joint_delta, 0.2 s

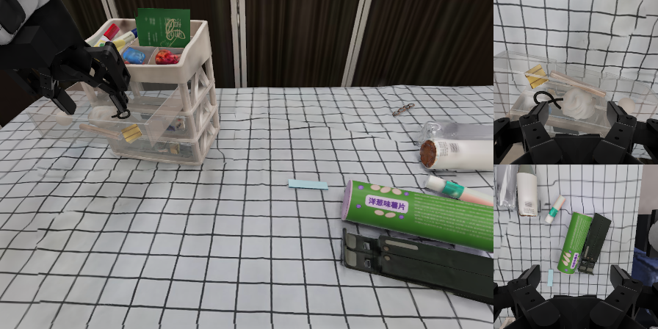R joints -1 -40 0 -153 0 112 45, 332 -252 315, -1 0 -100, -100 1 1, 85. L joints 111 -14 -99 -132 146 212 -11, 436 261 184, 31 0 -95, -3 100 -1, 70. Camera 78 27 378, 74 2 -67, 0 -100 -3

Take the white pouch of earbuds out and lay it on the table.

L572477437509461498538500
